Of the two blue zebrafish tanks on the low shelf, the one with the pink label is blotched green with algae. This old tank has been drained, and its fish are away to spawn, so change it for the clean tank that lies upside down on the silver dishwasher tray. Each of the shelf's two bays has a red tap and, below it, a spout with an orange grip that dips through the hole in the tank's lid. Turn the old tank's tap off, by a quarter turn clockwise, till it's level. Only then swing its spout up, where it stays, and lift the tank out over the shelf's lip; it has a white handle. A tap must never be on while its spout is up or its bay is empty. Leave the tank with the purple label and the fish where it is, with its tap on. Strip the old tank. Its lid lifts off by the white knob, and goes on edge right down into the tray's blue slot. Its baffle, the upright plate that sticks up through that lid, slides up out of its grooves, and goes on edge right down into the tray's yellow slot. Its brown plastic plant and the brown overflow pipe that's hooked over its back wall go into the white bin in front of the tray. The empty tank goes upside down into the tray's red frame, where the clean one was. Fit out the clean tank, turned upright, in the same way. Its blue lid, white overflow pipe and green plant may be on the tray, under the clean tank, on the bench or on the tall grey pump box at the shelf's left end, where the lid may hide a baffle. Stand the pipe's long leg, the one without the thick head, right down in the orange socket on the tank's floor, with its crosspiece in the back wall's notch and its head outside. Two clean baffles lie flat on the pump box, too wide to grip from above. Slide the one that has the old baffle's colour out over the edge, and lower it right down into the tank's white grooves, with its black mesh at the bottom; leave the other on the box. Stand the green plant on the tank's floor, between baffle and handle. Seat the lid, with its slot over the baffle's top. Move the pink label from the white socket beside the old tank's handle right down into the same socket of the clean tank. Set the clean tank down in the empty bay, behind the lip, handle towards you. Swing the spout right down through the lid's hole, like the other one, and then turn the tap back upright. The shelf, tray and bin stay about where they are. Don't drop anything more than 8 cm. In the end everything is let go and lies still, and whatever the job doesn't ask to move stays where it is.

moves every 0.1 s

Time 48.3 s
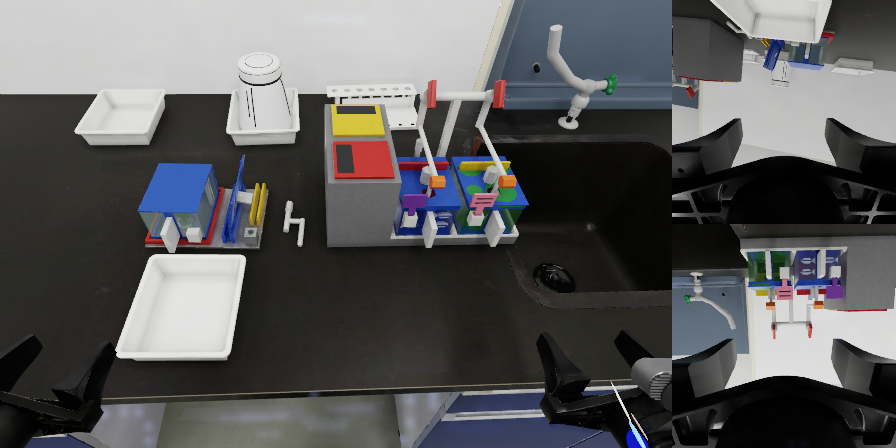C549 R573603297495526596400497496086 L432605295517523596402514514086

L500498502499500500460
L499497504499500501460
L498498509496499501460
L498497513494499502477
L497496520491498502490
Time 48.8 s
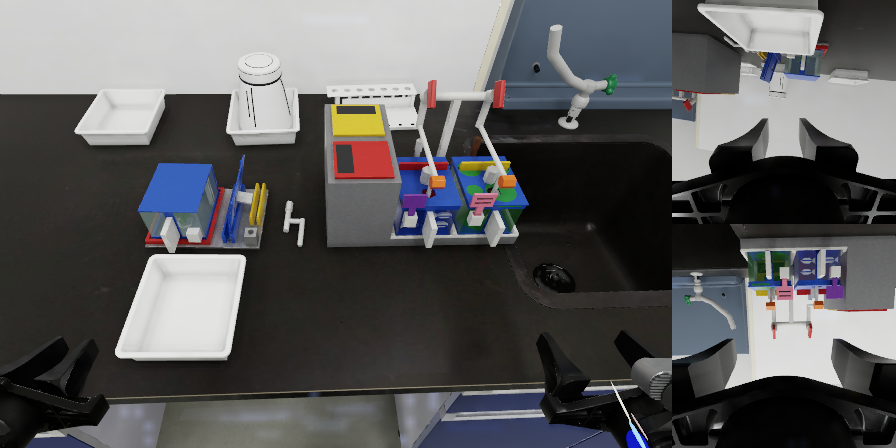C549 R573603297495526596400497496086 L431608296515530594401512512031

L496493525490498502500
L496487532491497502500
L496484538491497502500
L497486543491498502500
L497487547491498503500
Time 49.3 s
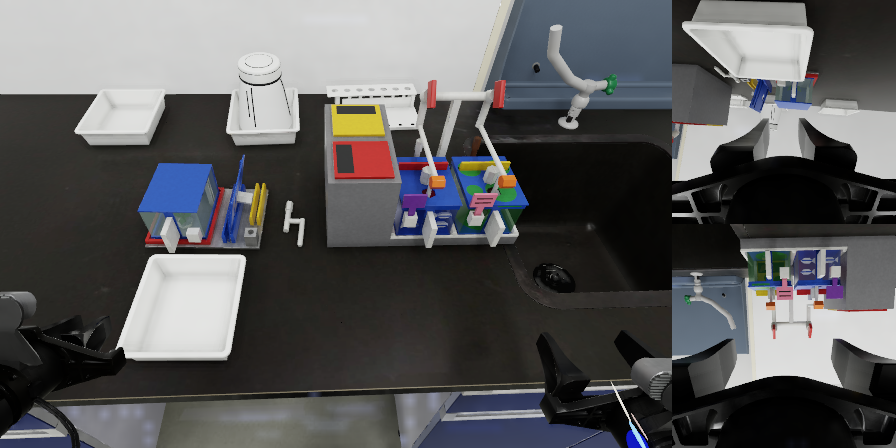C549 R573603297495526596400497496086 L430613306511554584401509506030

L496491552490499503500
L496495554488499503500
L495496561488499503500
L495497565488499503500
L495497570488499504500
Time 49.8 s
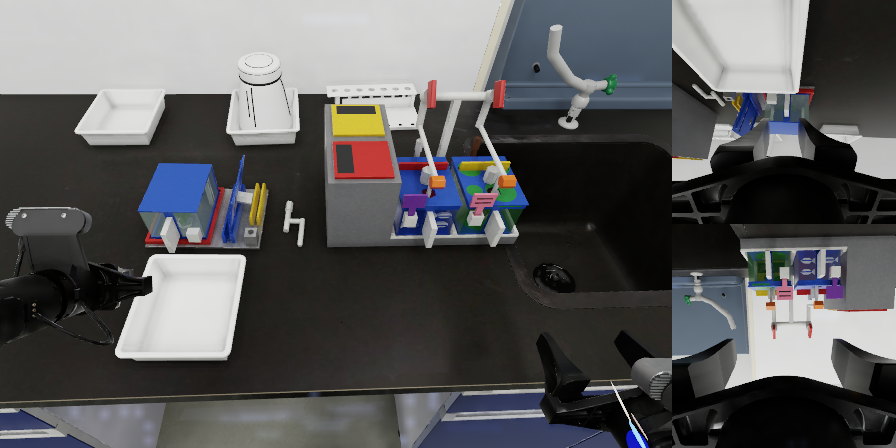C549 R573603297495526596400497496086 L429617327506572569400505504030

L494497573488498504500
L493498567490497503500
L494497560492497503500
L496497544495498502500
L497495533497498502500
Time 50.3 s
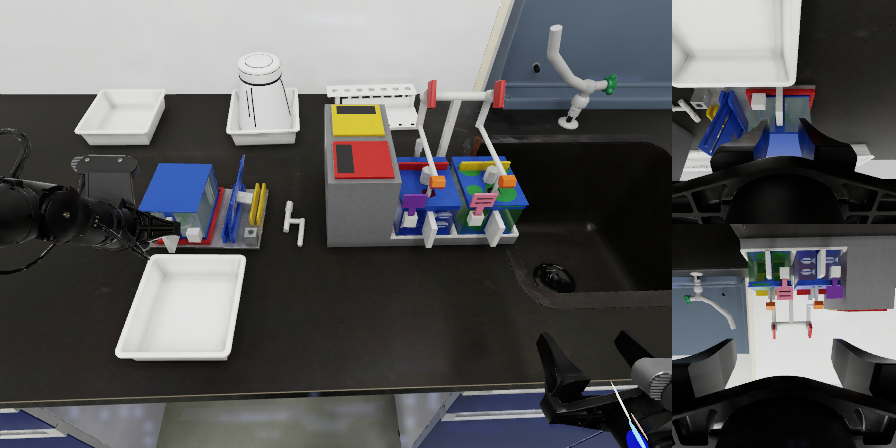C549 R573603297495526596400497496086 L428625349502584555400501502030

L500493520
L502491514502499500500
L502485510503500499500
L502479510505500499500
L502475511506500499500
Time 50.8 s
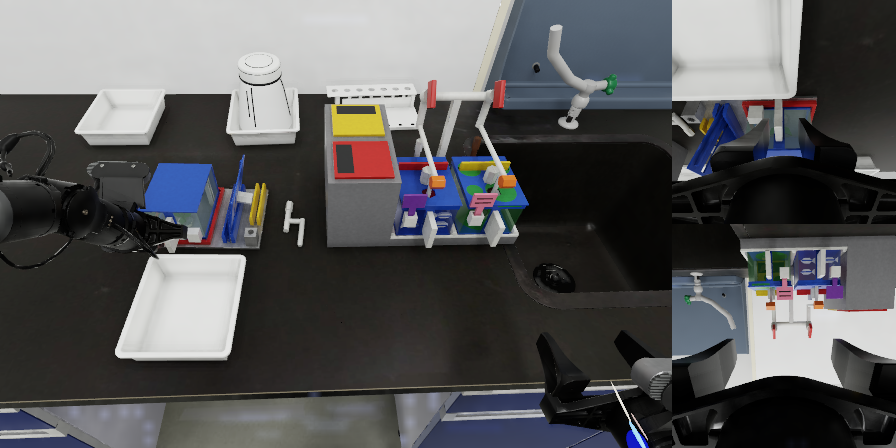C549 R573603297495526596400497496086 L428631351501586551400500502030

L501474511506500499500
L501474511506499499500
L501474511506499500500
L500477508505499500500
L500484504503499500500
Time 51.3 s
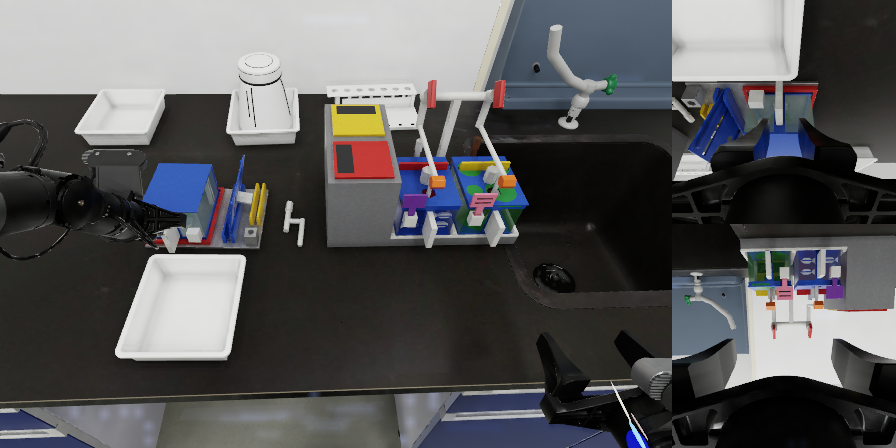C549 R573603297495526596400497496086 L428626354501584554400501501030

L500492501
L501497500
hold
hold
hold
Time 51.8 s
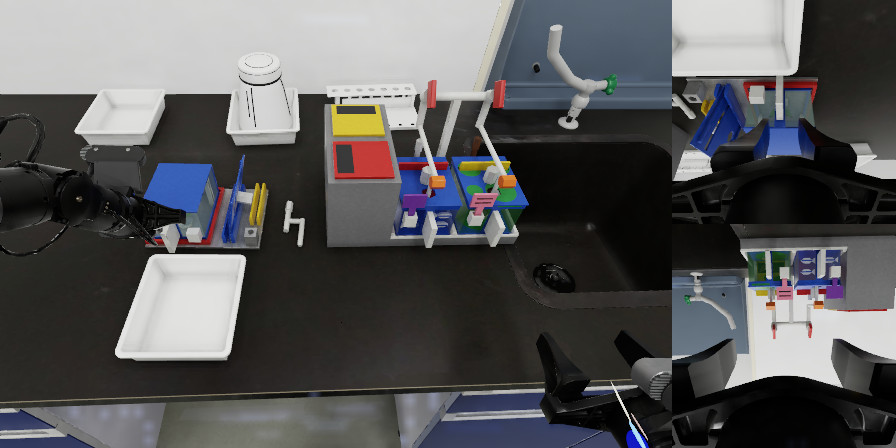C549 R573603297495526596400497496086 L428625354501584555400500501030

hold
L502507504501501499500
L505514508
L506523513
L506529515
L503528516
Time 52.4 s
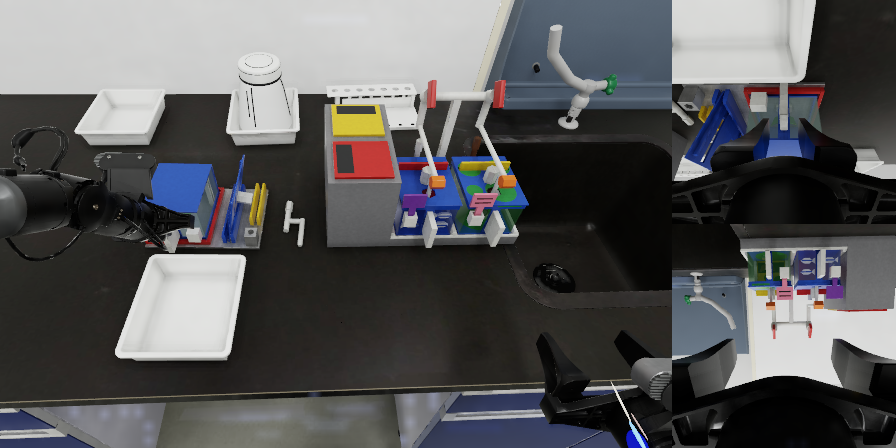C549 R573603297495526596400497496086 L430631357502584555400501502030

L500525516
L499521515
L497518513
L496510508500499500500
L497503504
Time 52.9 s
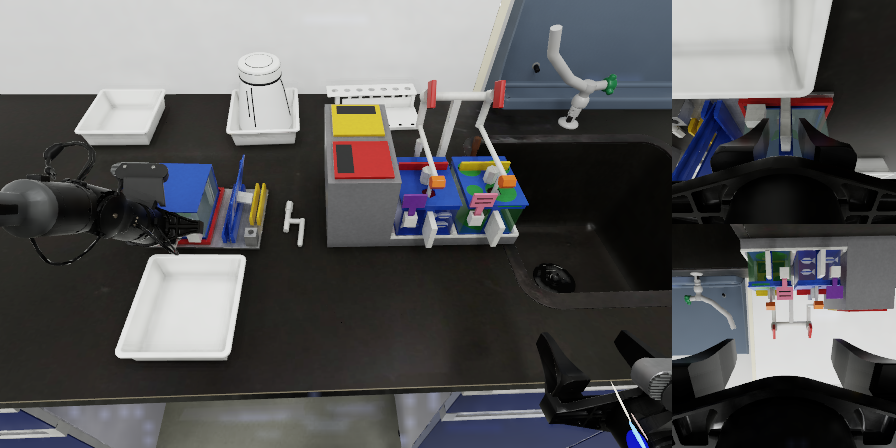C549 R573603297495526596400497496086 L430638361502584554400501502030

L497500502
L497500500
L497501499
L498501499
L498501499
L498501499
L498501499
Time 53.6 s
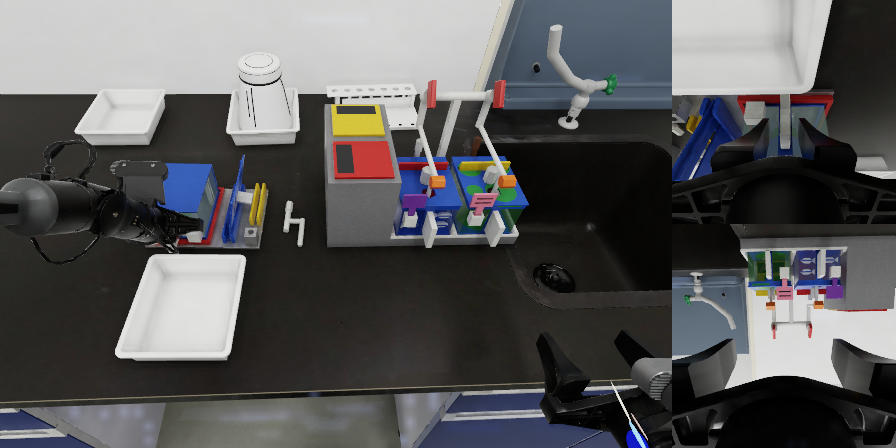C549 R573603297495526596400497496086 L430638362502584555400501502030

L498501499
L498501499
hold
L499501499500500500471
L500501499500500500471
L500501499500500500486
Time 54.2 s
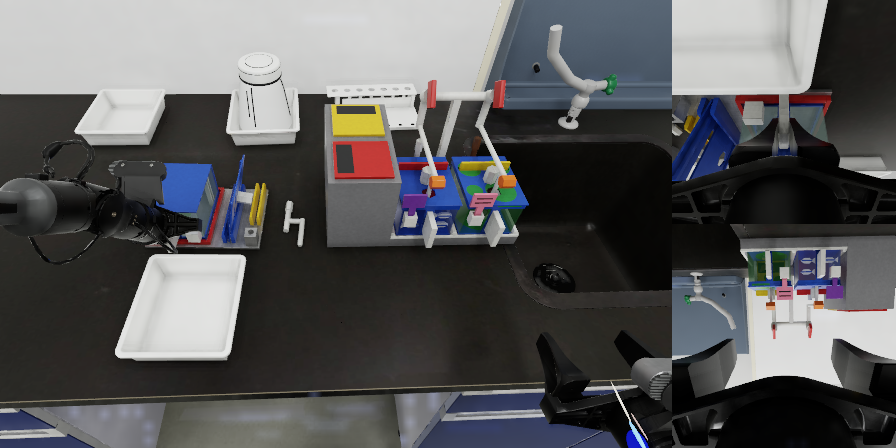C549 R573603297495526596400497496086 L429638362501584555400501502010

L500501499500500500491
L500501499500500500491
L500501499500500500491
hold
hold
hold
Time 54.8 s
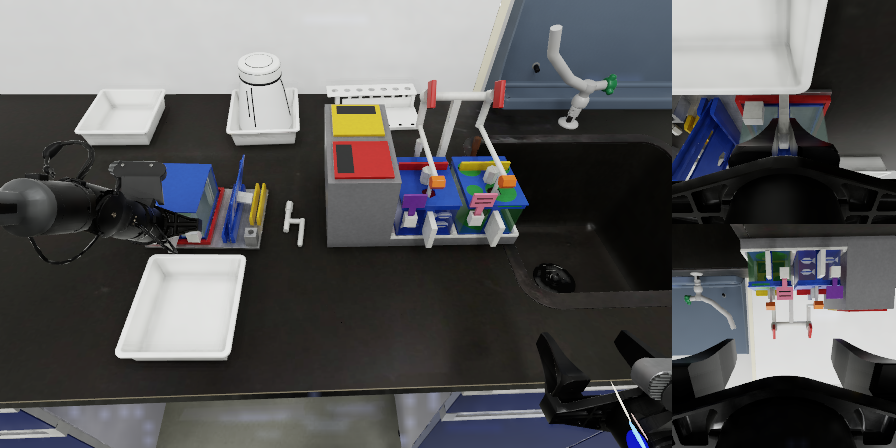C549 R573603297495526596400497496086 L429638362501584555400501501010

hold
R497497501499499503460 L502485506503501500491
R494494502497498507460 L503469512506501499491
R485491506492496515460 L503457511506501500491
R478486509488495523477 L504446513507501499491
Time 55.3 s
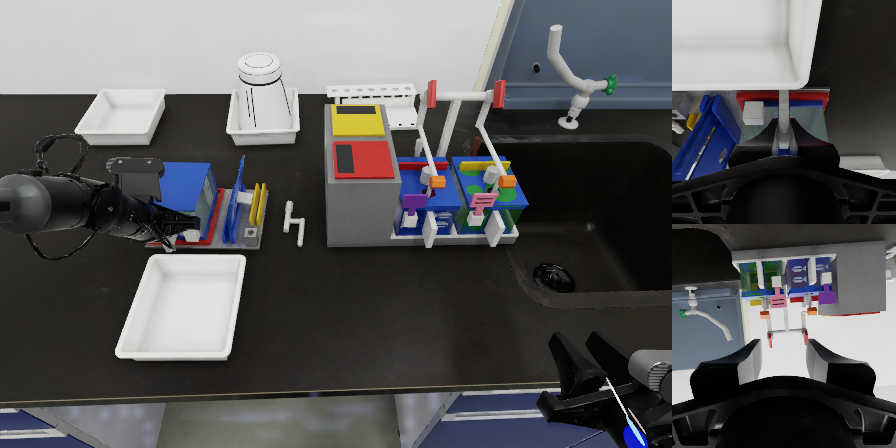C549 R570604297490533594401489493036 L429635361501584554400500501010

R468482512481496531490 L504439513508501499491
R461480513475497537500 L505437514508501499491
R455479515471499539500 L506439512507500498491
R451480515469500540500 L508441510507499498491
R449480515467503539500 L520442499505494489491
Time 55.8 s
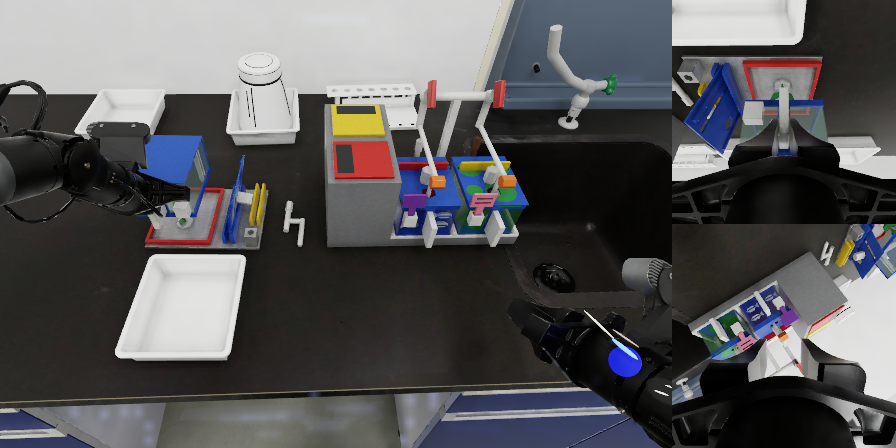C549 R554597303466553578419442504030 L430619361501584554400501500010

R447479515466504538500 L532442489504488481491
R445478514464506537500 L548445475500480471491
R443477512463506536500 L558449466497475464491
R442476510462507535500 L565453462494473459491
R441474508461507534500 L567457460491473457491
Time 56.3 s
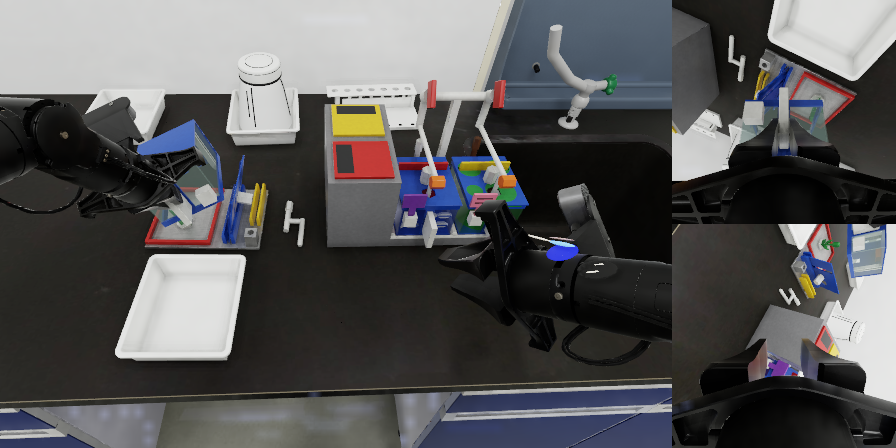C549 R533590311445563554457423547030 L448603346518585550413537468010

R440473507459507533500 L567462462488475457491
R440470505458506532500 L567465465486477457491
R445471503461505529500 L568470472485479457491
R450472501464504527500 L570473477483481456491
R462478498473502520500 L571480481479482456491
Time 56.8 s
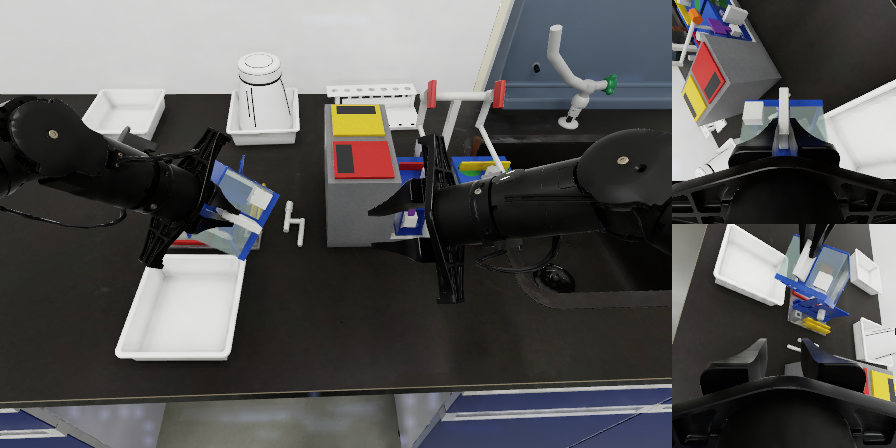C549 R514584319429562534491444582030 L470595332544580541453559434010

R471482496480500515500 L572484484476483456491
R484488495489499509500 L566486486477486460491
R492492495494499505500 L560488488477488464491
R495490491497497504500 L544489492483491474491
R495486489498497505500 L532489496488494481491
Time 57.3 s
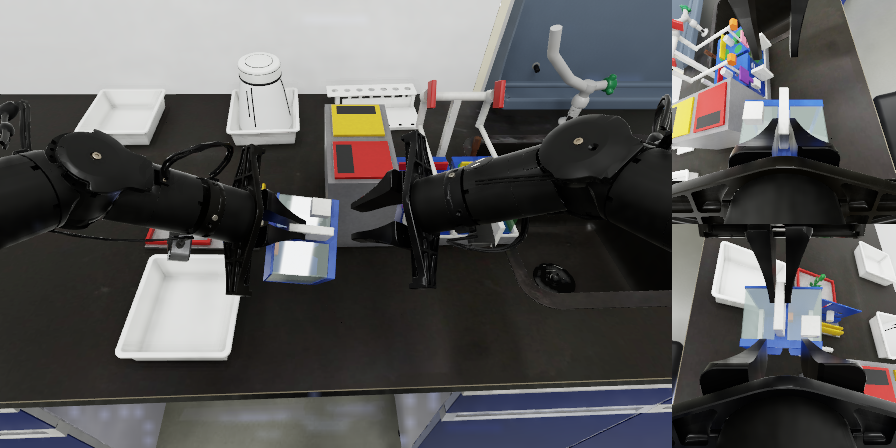C549 R510587324427562529500458591030 L493593325570564531497546411010

R494483487499496505500 L518490498494497489491
R494482487500496505500 L510491498498500494491
R494482486500496505500 L508491497499501495491
R494482486500496505500 L509490497499502495491
R494484487499496505500 L509489497499502495491
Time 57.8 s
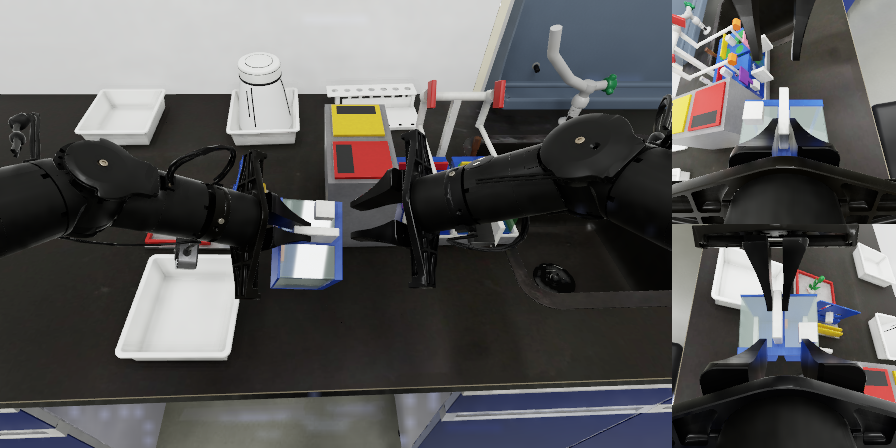C549 R509585323426561529500458591030 L494594325571563531500544410010

R496487489499497504500 L510487498499502495491
R497492492500497502500 L510487498499502495491
R499496496 L510487498499502495491
R500499499 L509488498499502495491
R500500500 L508490498499502496491
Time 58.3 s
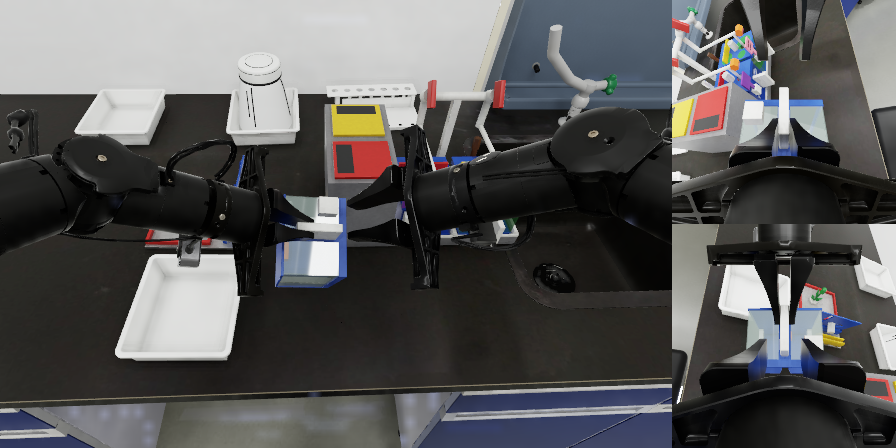C549 R508582321424559526499458591030 L496592325573561530501543410010

L505495498
L503498499
hold
hold
hold
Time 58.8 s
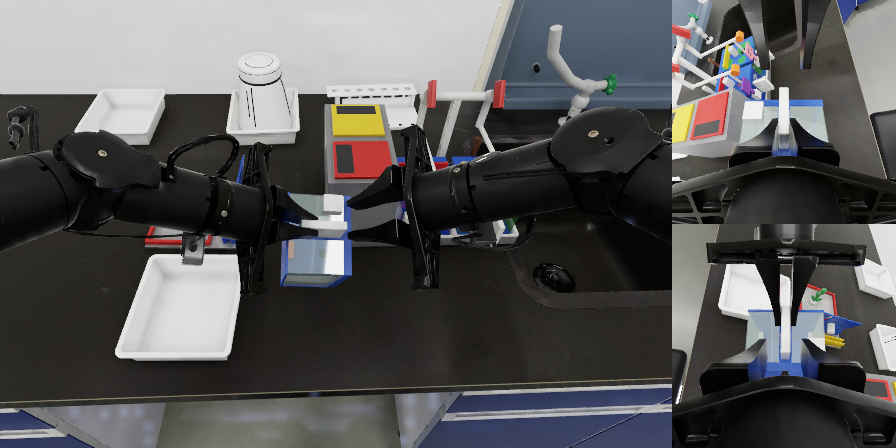C549 R508582321424559526498458591030 L497591324574560529501543410010

hold
R498508503500501499500
R496516506
R493522510500502498500
R490528512499502498500
R487525512500502498500
R485520512
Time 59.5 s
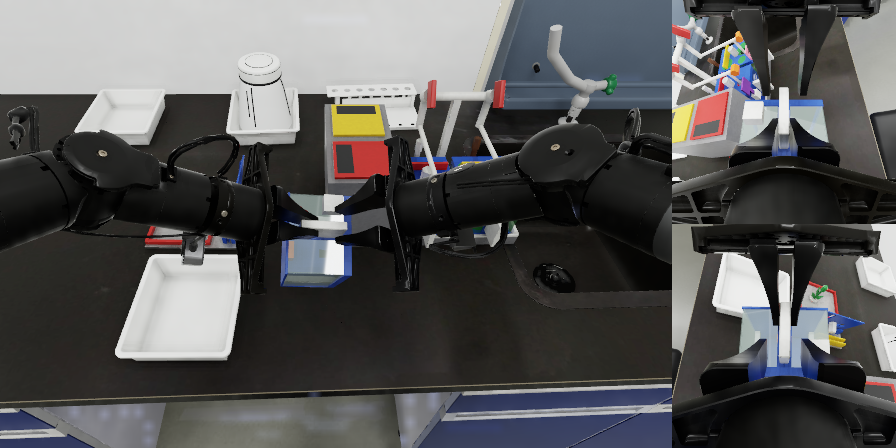C549 R504588324424559527498457590030 L497591324574560529501543410010

R486515510
R488513509
R494507505500502500500
R498502502500501501500
hold
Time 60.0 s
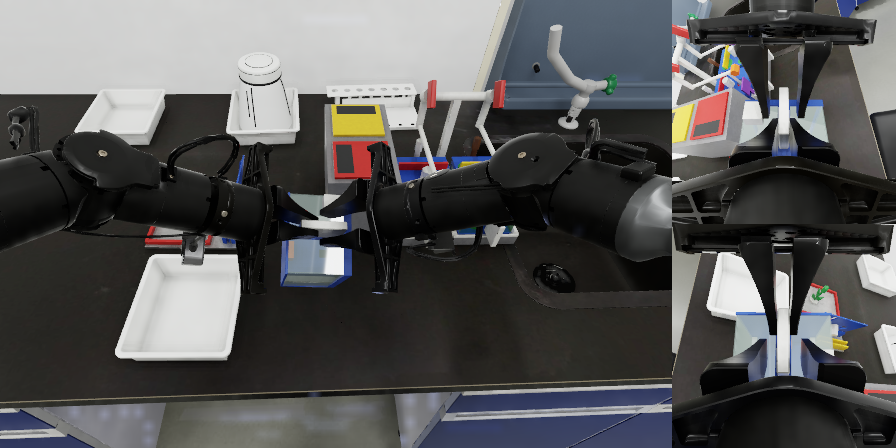C549 R500591325424559527499457590030 L497591324574560529501543410010

R501503500
R501504499
R501504499
R501504499
R502504499
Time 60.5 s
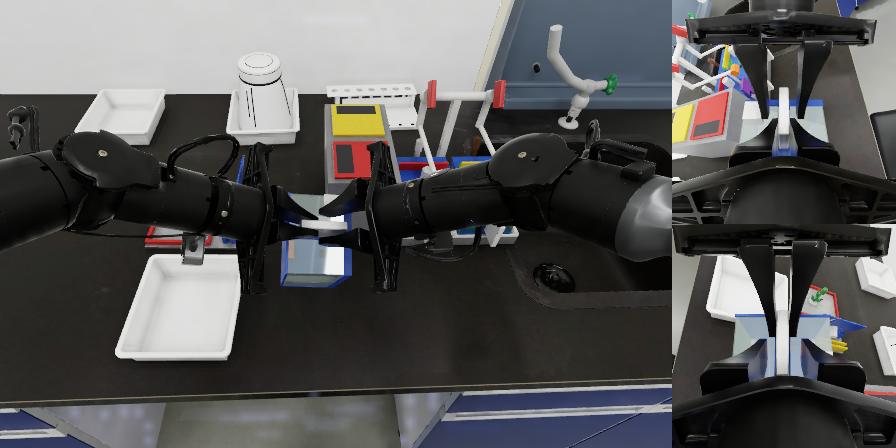C549 R500591325424558527499457590030 L497591324574560529501543410010

R502504500
R501503500
hold
hold
R501501500500500499471
